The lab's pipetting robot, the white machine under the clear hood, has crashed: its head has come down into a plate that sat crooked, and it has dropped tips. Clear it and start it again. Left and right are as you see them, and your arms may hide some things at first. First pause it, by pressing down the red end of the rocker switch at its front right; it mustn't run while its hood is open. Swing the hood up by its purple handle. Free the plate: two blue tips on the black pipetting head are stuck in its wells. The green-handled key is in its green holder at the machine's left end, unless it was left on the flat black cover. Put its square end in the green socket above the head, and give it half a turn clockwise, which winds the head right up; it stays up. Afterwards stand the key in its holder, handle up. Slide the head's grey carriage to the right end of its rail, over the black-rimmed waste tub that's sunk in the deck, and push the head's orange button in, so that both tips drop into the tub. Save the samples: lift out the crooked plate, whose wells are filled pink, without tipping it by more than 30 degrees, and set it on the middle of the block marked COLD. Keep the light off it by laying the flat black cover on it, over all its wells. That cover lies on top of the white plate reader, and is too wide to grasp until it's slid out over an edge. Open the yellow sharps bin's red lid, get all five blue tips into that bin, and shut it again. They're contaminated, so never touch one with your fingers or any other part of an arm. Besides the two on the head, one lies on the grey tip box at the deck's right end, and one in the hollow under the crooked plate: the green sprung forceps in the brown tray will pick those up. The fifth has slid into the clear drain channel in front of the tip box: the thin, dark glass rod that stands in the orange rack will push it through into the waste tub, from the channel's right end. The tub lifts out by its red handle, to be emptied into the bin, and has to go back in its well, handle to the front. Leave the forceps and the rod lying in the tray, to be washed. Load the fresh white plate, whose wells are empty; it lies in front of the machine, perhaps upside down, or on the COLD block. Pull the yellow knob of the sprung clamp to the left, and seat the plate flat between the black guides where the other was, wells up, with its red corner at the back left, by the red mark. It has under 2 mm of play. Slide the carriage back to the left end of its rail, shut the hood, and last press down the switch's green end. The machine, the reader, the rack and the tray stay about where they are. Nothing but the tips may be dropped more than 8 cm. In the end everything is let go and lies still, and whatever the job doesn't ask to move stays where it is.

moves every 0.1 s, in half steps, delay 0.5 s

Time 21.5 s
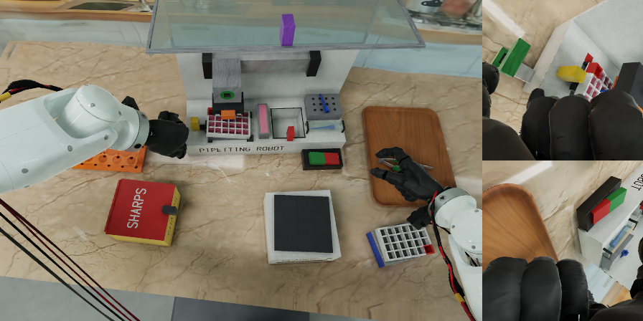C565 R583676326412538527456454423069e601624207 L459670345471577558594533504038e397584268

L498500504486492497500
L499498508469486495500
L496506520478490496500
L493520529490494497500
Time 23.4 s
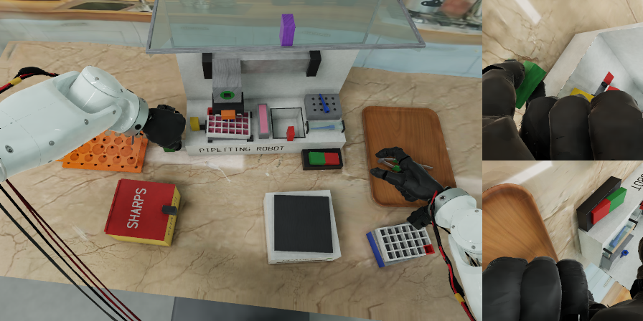C565 R583676326412538527456454423069e601624207 L456677350470586541595531505010e405586274

L502496500
L502496500
hold
hold
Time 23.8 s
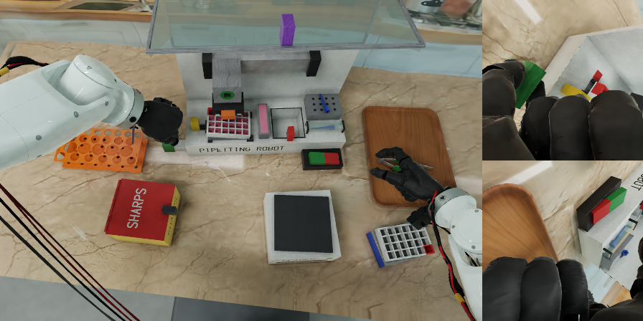C565 R583676326412538527456454423069e601624207 L455670350469586541595531505010e403584274

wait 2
L517500484497500492494
L533500469494500482494
L540502458494500478494
L538504456492498479494
L536502458492498479494
L536500458494500478494
L538498458494500478494
L538498456494498480494
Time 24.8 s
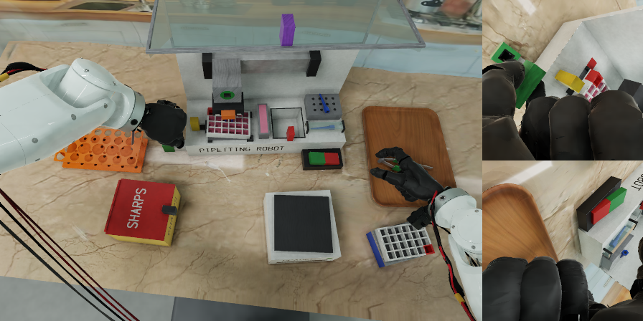C565 R583676326412538527456454423069e601624207 L461669345479590539598521505010e401584272

L538498456494498480494
L538498456492500479494
L536496456492500479494
L536494458492498479494
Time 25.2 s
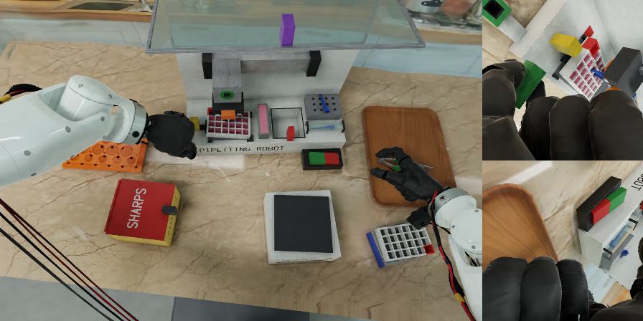C565 R583676326412538527456454423069e601624207 L469668337493594535600505505010e398587268

L536492458492498479494
L538490456494500478494
L538488456494500478494
L536488456492500479494
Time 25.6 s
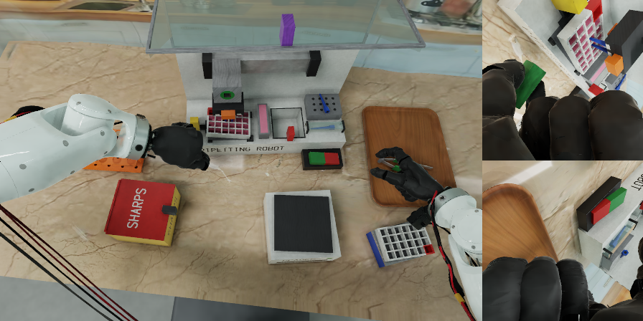C565 R583676326412538527456454423069e601624207 L478666329508595530599490506010e396589265

L536488458492500479494
L536486458492498479494
L536484458492498479494
L536484458492500479494e496522482
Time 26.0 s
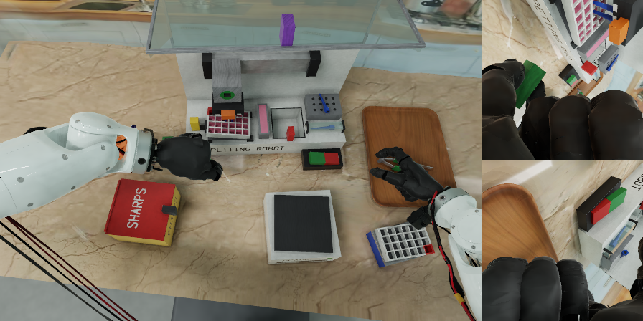C565 R583676326412538527456454423069e601624207 L486663321523594526596475508010e394591262

L536482460492500477494e498524484
L536480460490498477494
L534480461490500479494
L536476460492500477494
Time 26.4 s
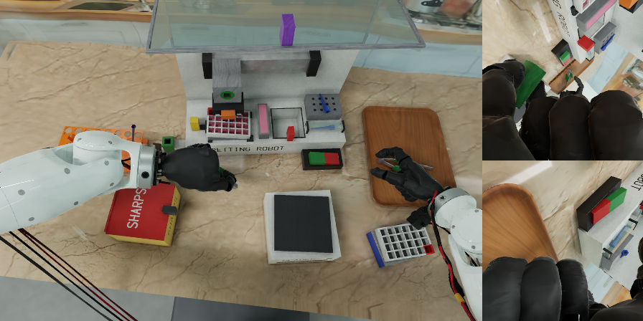C565 R583676326412538527456454423069e601624207 L493660313537590522591460511010e393593260

L536474460492500477494
L538474458490500475494
L542464456487498469494
L546458452485498465494
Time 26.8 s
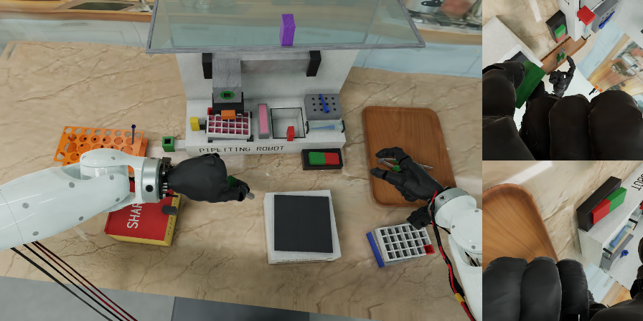C565 R583676326412538527456454423069e601624207 L501655306551584517583446514010e393597257

L546454452485500465494
L544452456485500465494
L540448460482498463494
L539448462482498463494
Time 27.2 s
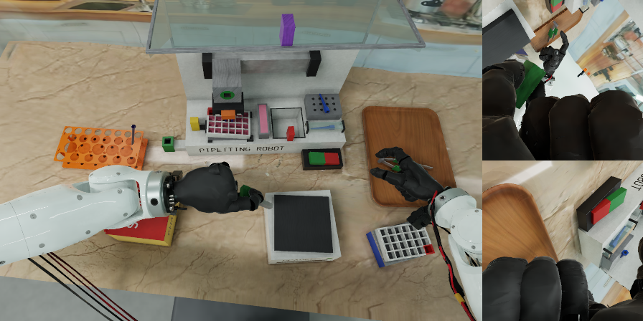C565 R583676326412538527456454423069e601624207 L508648299567573513571432519009e394600256

L533448467483498465494
L529448471483498465494
L524448478481498466494e524542482
L522450482481500466494e526544479
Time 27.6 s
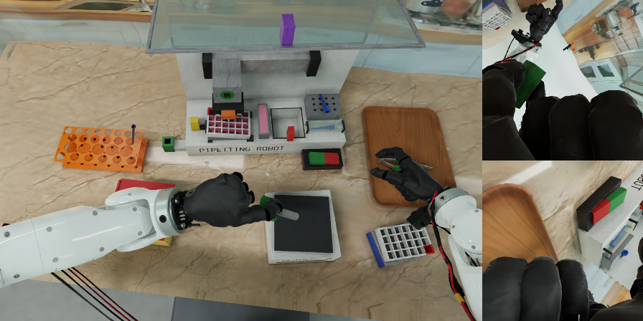C565 R583676326412538527456454423069e601624207 L516638292582557507554420527009e396605255

L517450488481498466494
L514452495479496466494
L510454499479498466494
L508456499479498468494
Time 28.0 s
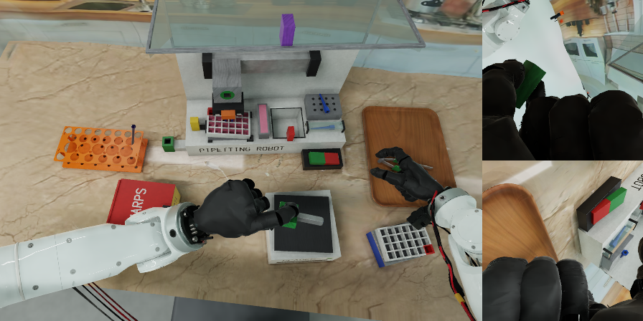C565 R583676326412538527456454423069e601624207 L522627287593535504531413538009e400612253

L503462508477496468494
L499464510477496468494
L496468516475498470494
L492472521475498470494
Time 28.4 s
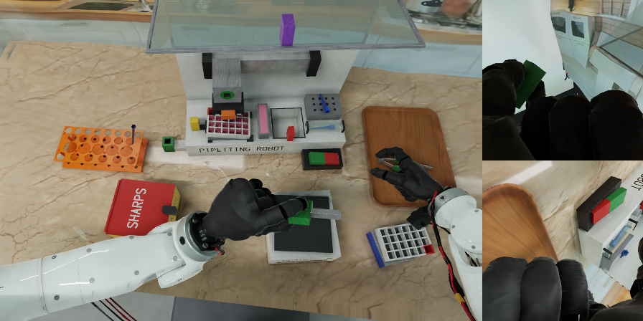C565 R583676326412538527456454423069e601624207 L525616285599511502509415551009e405619250

L488476523475496470494e531534465
L487480527475496470494e532536461
L483488532471496471494
L481490532473496470494
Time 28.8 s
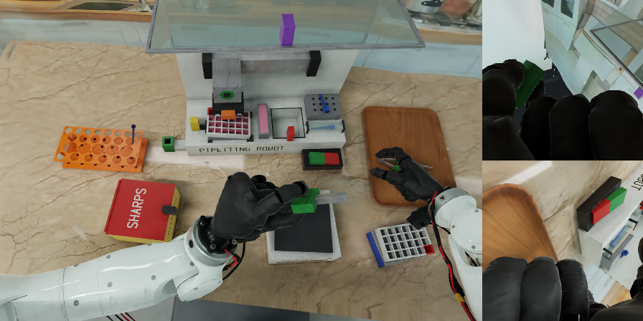C565 R583676326412538527456454423069e601624207 L524607288599488505488425565009e411625247

L481494534473496472494
L479500536471496473494e532526461
L477506538471496473494e532526453
L474512541469496473494
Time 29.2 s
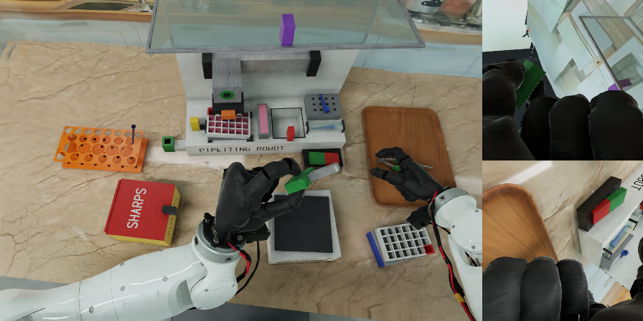C565 R583676326412538527456454423069e601624207 L521602294594469511472442577009e416631242

L476516540469496475494
L476518538472496477494
L476520538472496477494e529516463
L476524538469498475494e530516459
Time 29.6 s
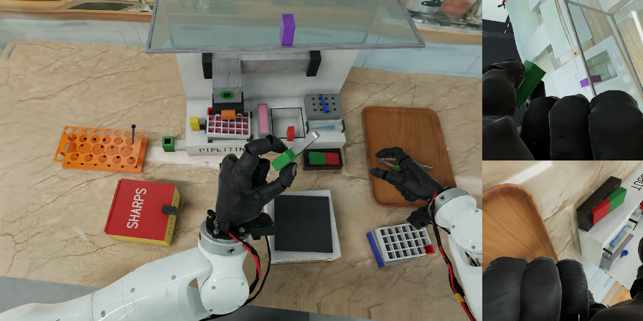C565 R583676326412538527456454423069e601624207 L516601303585452523459469586009e422635236

L476532538468496475494
L477532536472496477494
L479532534472498479494
L479534532472498479494
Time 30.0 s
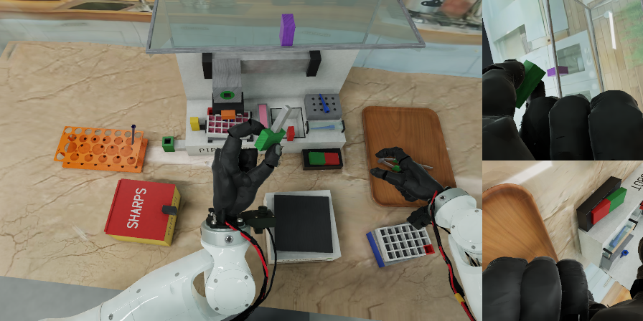C565 R583676326412538527456454423069e601624207 L511605312575444536454496589009e427638231

L479536532472498479494
L481540532470500479494
L481540528470500479494
L482540526470498479494e522506478
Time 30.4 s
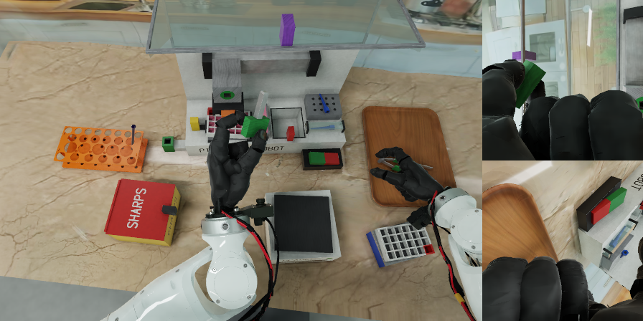C565 R583676326412538527456454423069e601624207 L506612320564442550454524586009e432640226

L484542526470500477494e526504477
L484544526469500475494
L484542524470500477494
L486540521470500479494
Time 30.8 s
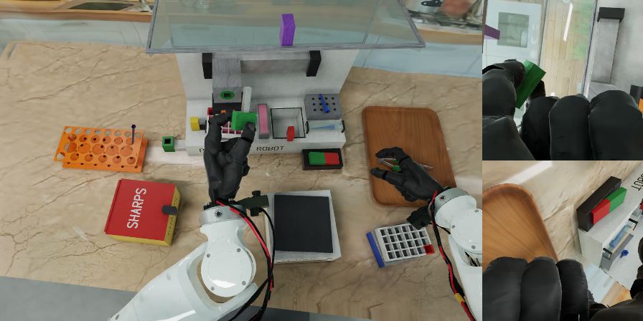C565 R583676326412538527456454423069e601624207 L502620327554445563460549577009e435641223

L488538517470500477494
L491534515472500479494
L493518511483500488494
L495514509487502487494
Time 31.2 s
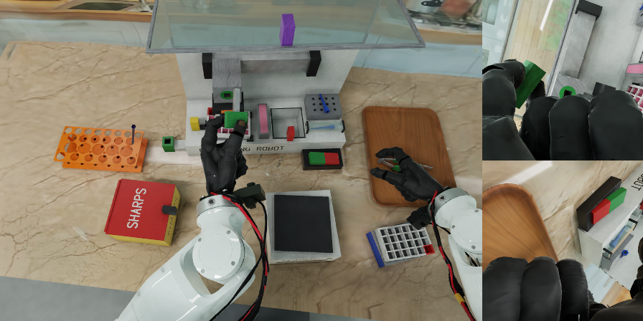C565 R583676326412538527456454423069e601624207 L499630333546452575471572563009e439641220

L495520507483502486494
L495518507485500487494
L496512504489500489494
L498512504489502489494
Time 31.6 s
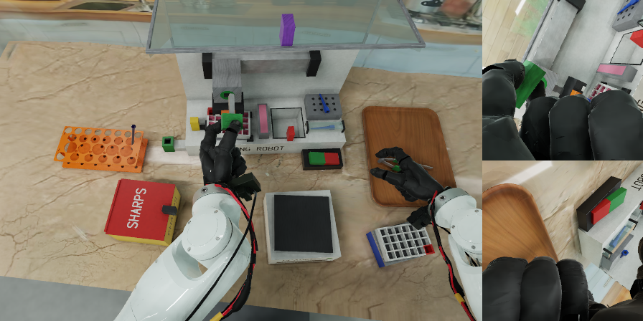C565 R583676326412538527456454423069e601624207 L497636336541461583482585549009e442642219

L496512504487502489494
L496512504485502487494
L497510506485500487494
L496504504493500493494
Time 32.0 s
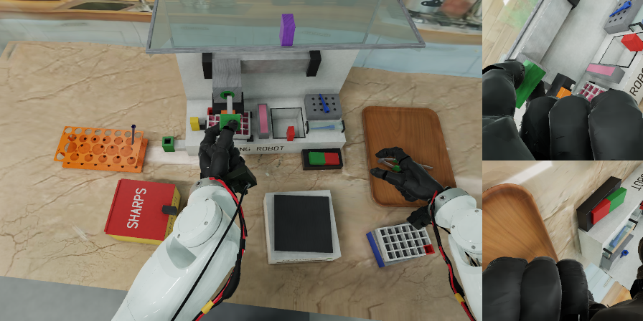C565 R583676326412538527456454423069e601624207 L496640337538467586491591539009e444642219

hold
hold
hold
hold
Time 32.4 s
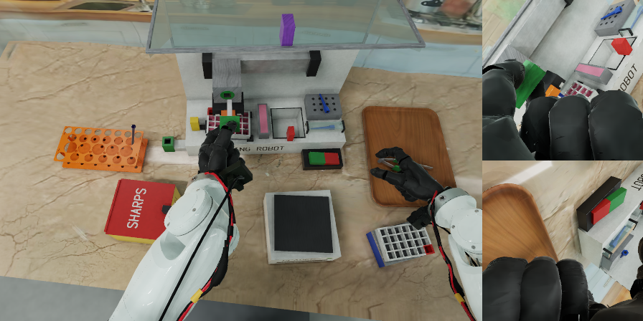C565 R583676326412538527456454423069e601624207 L496643338538472588499595530009e445642219

L498502504500498498494
L497504508502496496494
L499504506
hold
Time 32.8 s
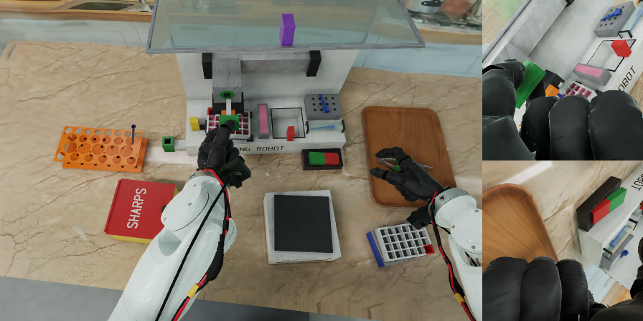C565 R583676326412538527456454423069e601624207 L495643338537473589501596529009e446642219

L499498508
L499498514
L500498516
L501500514
L501500514
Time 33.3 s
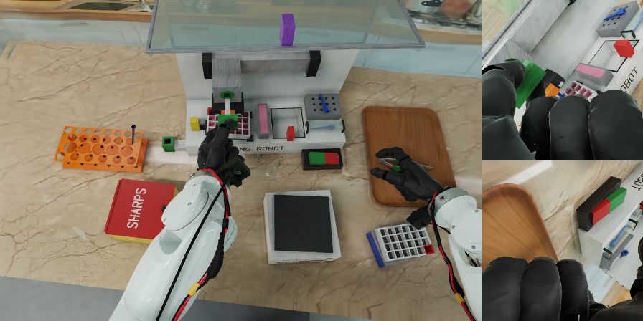C565 R583676326412538527456454423069e601624207 L495643339535472589502596530009e446642220

L502500516
L500498516
L500498516
L499500510
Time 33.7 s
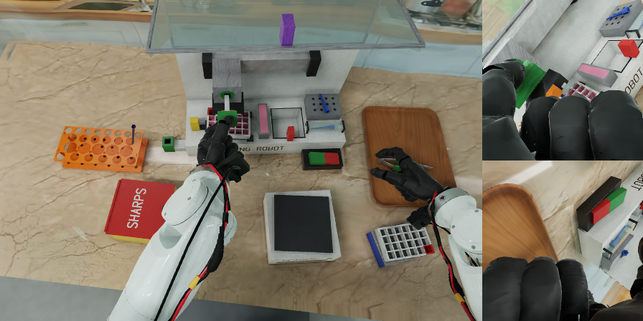C565 R583676326412538527456454423069e601624207 L495643342535471589502595530009e447642221

L500500504
hold
hold
L500498500502498516494
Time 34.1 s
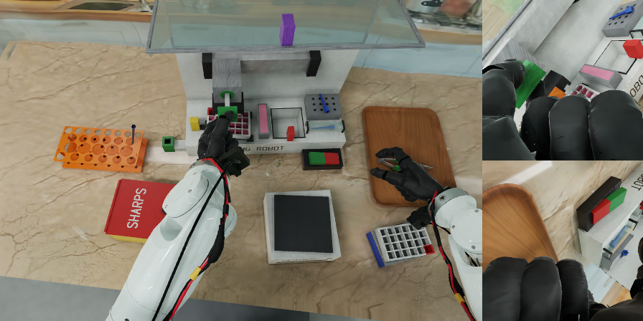C565 R583676326412538527456454423069e601624207 L495643345535471589502595530009e448642223

L500498502503496532494
L500498502506496538494
L500496502508496537494
L498494502508496537494
L498494502508496537494
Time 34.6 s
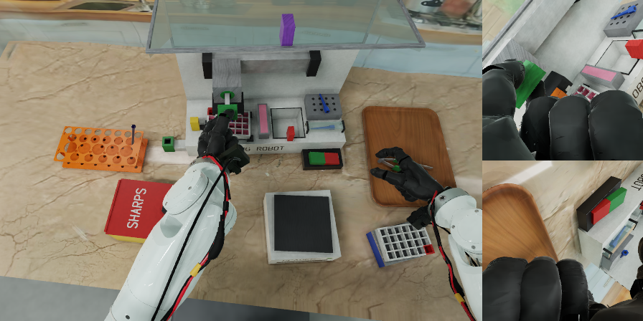C565 R583676326412538527456454423069e601624207 L495643345536473589498595530009e448641225

L498492504508496537494
L500490504508498537494e513498509
L500490504510498537494e515498505
L500490502509498535494
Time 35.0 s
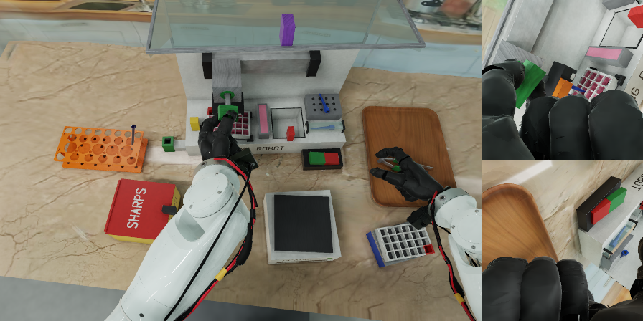C565 R583676326412538527456454423069e601624207 L495643345540480590471590533009e448641228

L502490502510500537494
L502488502510500537494
L502488504510500537494e512500499
L504488504510502537494e516500495
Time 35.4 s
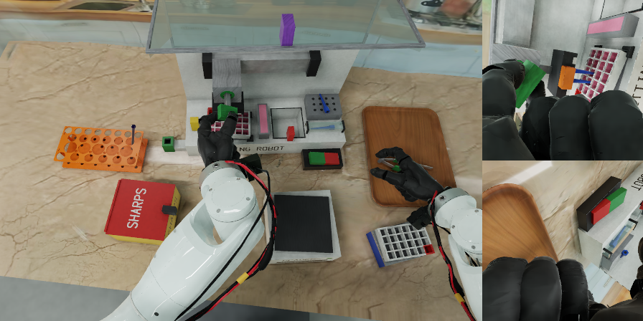C565 R583676326412538527456454423069e601624207 L495644345543488590447577536009e448641231

L504488502509502533494
L504488502509502535494
L504488502508502537494
L504488502508502537494e506500499
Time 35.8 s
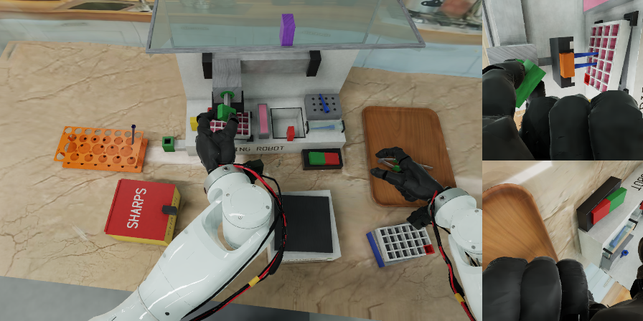C565 R583676326412538527456454423069e601624207 L494644345545495589429559539009e448640233

L504488502508502537494e510500495
L502490502505498534494
L502490502507500535494
L502490502508500537494
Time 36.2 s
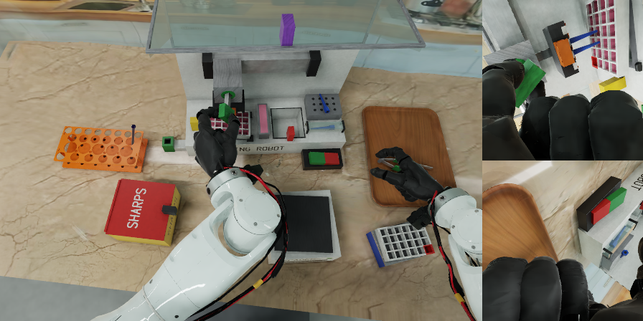C565 R583676326412538527456454423069e601624207 L494644345546504589417537541009e449640233

L504490502506500540494e500500502
L504490502506502540494e502500498
L502492502505502536494
L500494502505502536494
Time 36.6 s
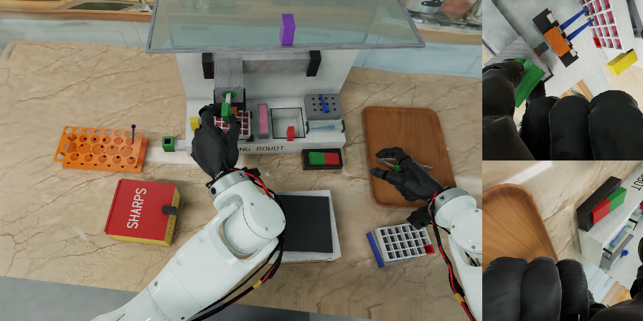C565 R583676326412538527456454423069e601624207 L495643345544514589410508543010e449640234

L500494502506502538494
L502494502506502538494
L502494502506502538494e485498507
L502494502504502540494e483498508
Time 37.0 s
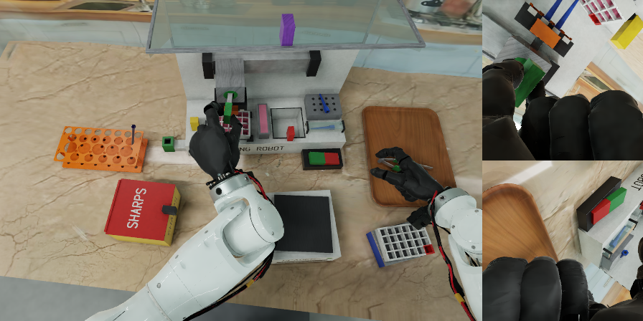C565 R583676326412538527456454423069e601624207 L495643345539524589412482543010e447640235

L498496502504502538494
L498496502504504538494
L498498502503502536494
L494502501501500532494
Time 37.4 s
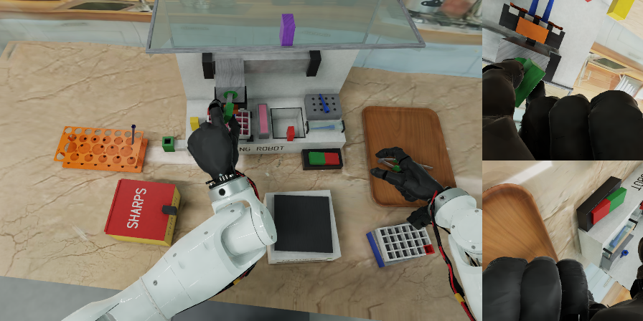C565 R583676326412538527456454423069e601624207 L495642345533531589420460544010e444639238

L496502500501502534494
L496502500499502536494
L496504500500502538494e483500492
L494504501499502536494
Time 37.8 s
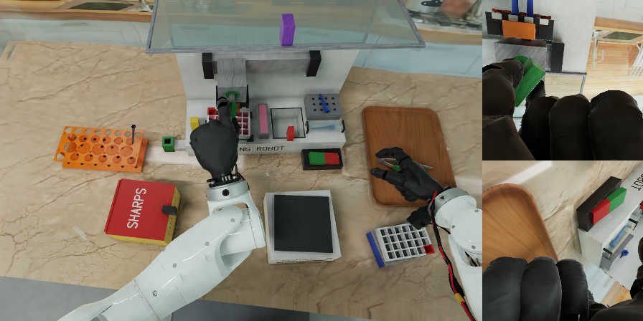C565 R583676326412538527456454423069e601624207 L496642345524537590438435544010e441639236

L494506501499504536494
L496506502499504536494
L496506502500504538494e483500490
L496508502498504538494e492504475
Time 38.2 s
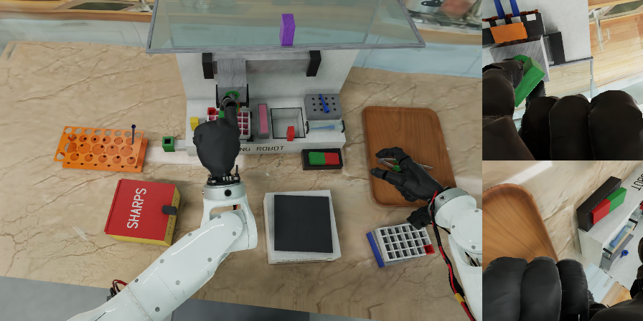C565 R583676326412538527456454423068e601624207 L497641345516541590457421544009e440640234

L490510501495502535494
L490510501495502535494
L490510501498500520494e491500489
L494510501497500506494e505504487
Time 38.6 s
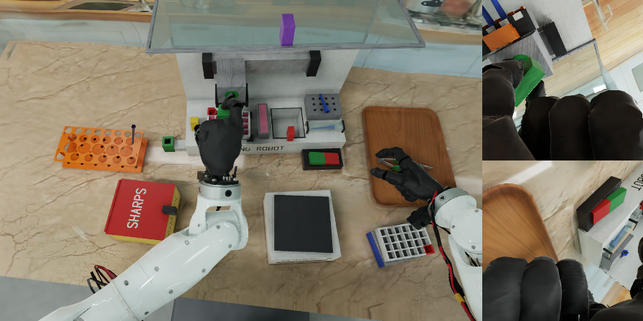C565 R583676326412538527456454423069e601624207 L497641345507543590481412544009e433638236

L492510501
L494510501
L494510501
L494510501
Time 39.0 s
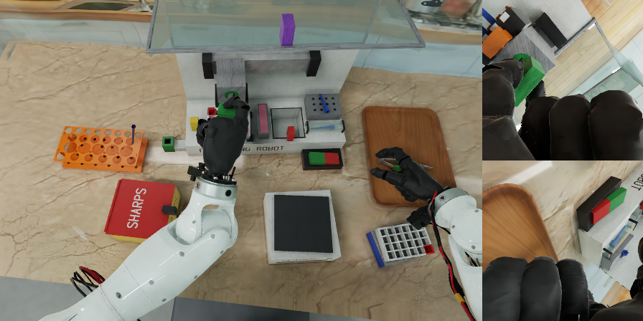C565 R583676326412538527456454423068e601624207 L497641345498544590506410544009e431638233

L494510501
L494510501
L495504488500498500494
L496500474
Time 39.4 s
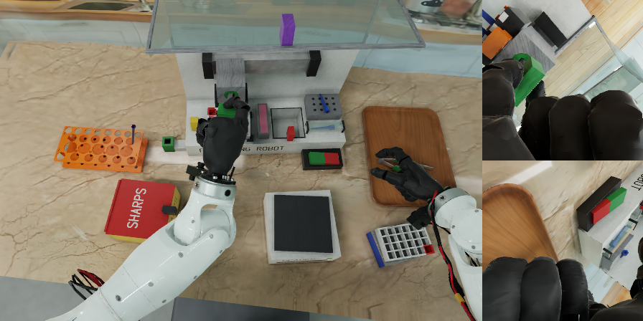C565 R583676326412538527456454423068e601624207 L497641345498544590506411544009e431639231

L498506456496500500494
L501514444490500499494e502508438
L490532453478496498494e506508433
L479544464469492493494
L471540471467494493494
L469538471467498495494
L462532476470500497494
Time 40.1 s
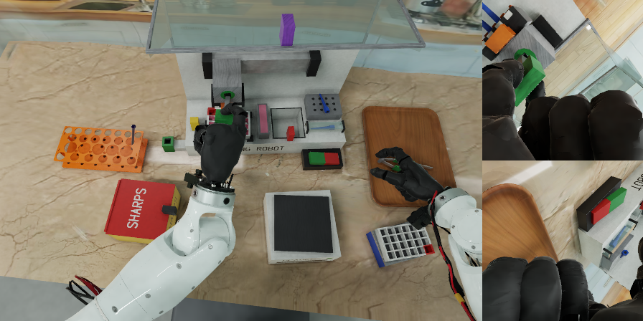C565 R583676326412538527456454423068e601624207 L496641340497546589506411546009e430639228

L458530478470500497494
L452524482470502497494
L451522487470504499494
L445518493472506501495
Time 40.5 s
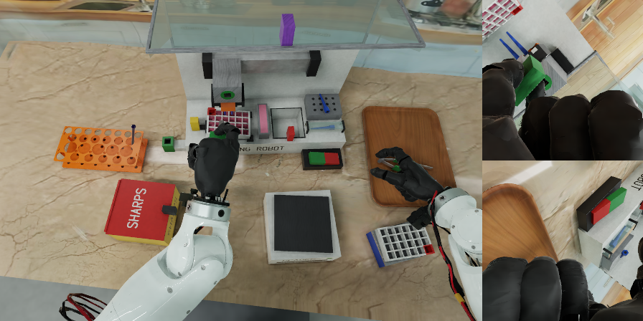C565 R583676326412538527456454423068e601624207 L492649333496564577501423564009e428639218

L443516497470506501495
L442514505470506503495
L443510511470506505495
L444508523471506507495
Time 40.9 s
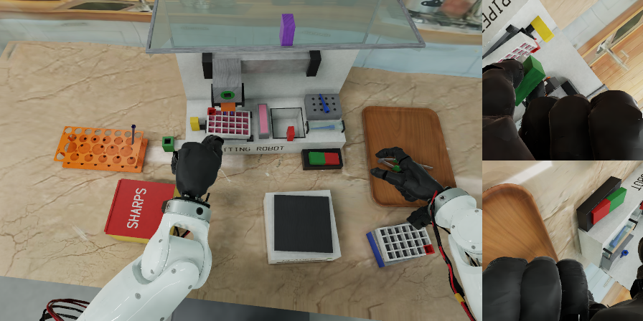C565 R583676326412538527456454423068e601624207 L482657328499583556500444583009e420636214

L447504531471506507495
L449506539469504507495
L454504547469502509495
L461504554471500511495
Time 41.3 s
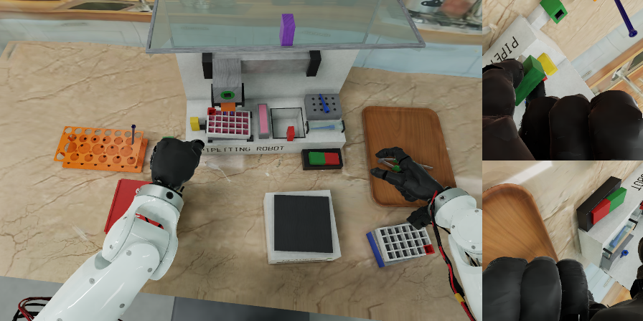C565 R583676326412538527456454423068e601624207 L473661328501593537504463593009e412633216

L469502559471498509495
L486498540484498503495
L493496537488498505495
L493508533480498506495
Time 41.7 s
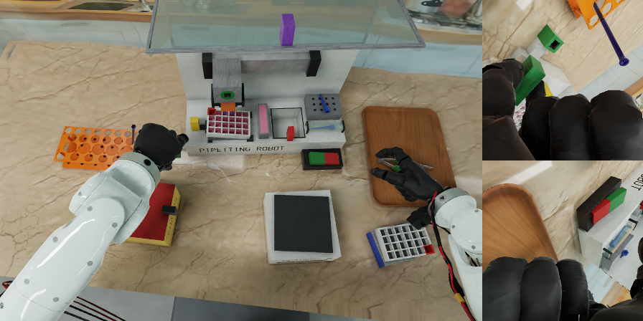C565 R583676326412538527456454423068e601624207 L463665332498599512510488599009e409630226

L496502539482498504495
L498498526490498503495
L500500520492498503495
L502504518492500503495
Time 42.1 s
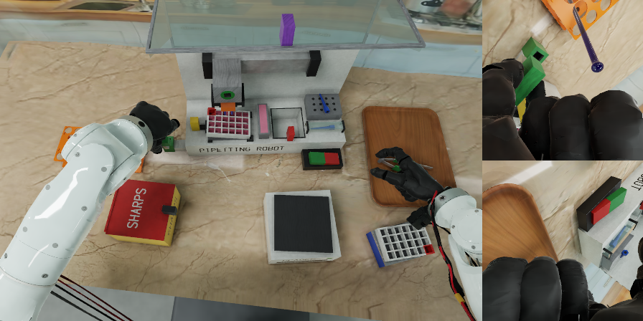C565 R583676326412538527456454423068e601624207 L458666341492600494509507599009e412629240

L502502518492498503495
L502502516492498503495
L502502516492500501495
L502502516492498501495
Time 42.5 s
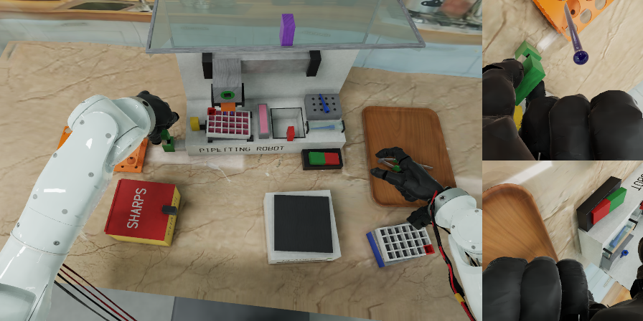C565 R583676326412538527456454423068e601624207 L456668346489598482507519598009e417627250

L502500516494498503495
L503500510
hold
hold
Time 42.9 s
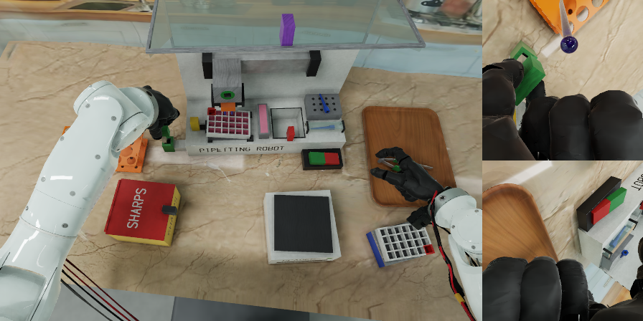C565 R583676326412538527456454423068e601624207 L456669349488596476506525597009e420626255

hold
hold
L504504500500500498495
L506508497499498494495
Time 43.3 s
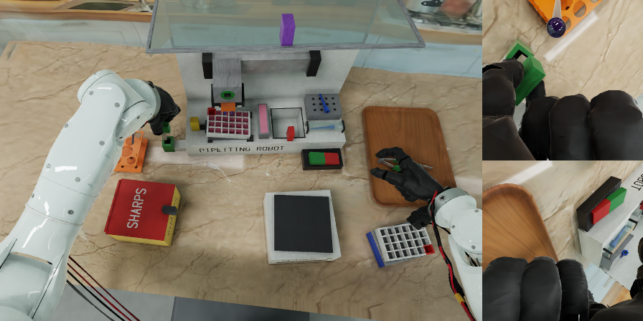C565 R583676326412538527456454423068e601624207 L456669351487596474505527596009e422625258

L504508498
L500506498
L500508498
L500514498
L500512498
L500514498
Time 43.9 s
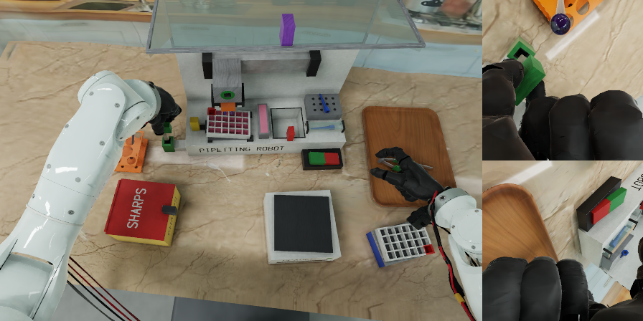C565 R583676326412538527456454423068e601624207 L457670351489596473505527596009e422625257

L500516498
L500512496
L500512496
L500516498
